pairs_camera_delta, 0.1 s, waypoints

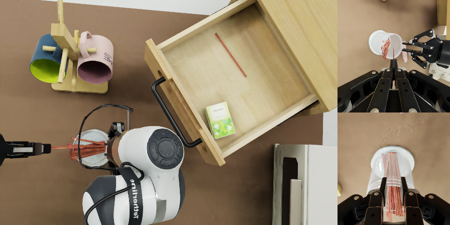R -156 96 888, -43 9 90, 0 100 -9, 23. L -283 83 779, 55 7 83, 84 -6 -54, 3. Camera 1010, 9 -10 -99

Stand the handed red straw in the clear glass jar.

R: position x=+1 y=+5 z=+6 rotation rx=-0.3 ry=+1.1 rz=-0.2 grip=+1 | L: position x=+18 y=+4 z=+41 rotation rx=-0.2 ry=+0.5 rz=+0.1 grip=-2
